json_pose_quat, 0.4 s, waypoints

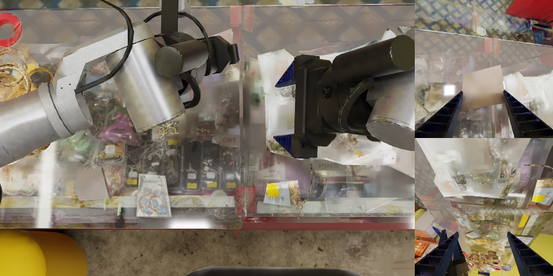R 382 -80 126, 19 34 -92, -98 4 -18, 80. L 499 30 83, 50 -27 -82, 0 -95 31, 65. Camera 154 4 893, 24 4 -97, 0 -100 -4
{"right": {"position": [0.382, -0.080, 0.126], "rotation": [0.191, -0.691, 0.695, 0.058], "gripper": 0.080}, "left": {"position": [0.499, 0.030, 0.083], "rotation": [0.153, 0.954, 0.043, 0.254], "gripper": 0.065}}

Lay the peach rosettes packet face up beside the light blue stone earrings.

{"right": {"position": [0.411, -0.034, 0.164], "rotation": [0.296, -0.768, 0.563, -0.071]}, "left": {"position": [0.465, 0.066, 0.111], "rotation": [0.280, 0.941, 0.154, 0.109], "gripper": 0.049}}
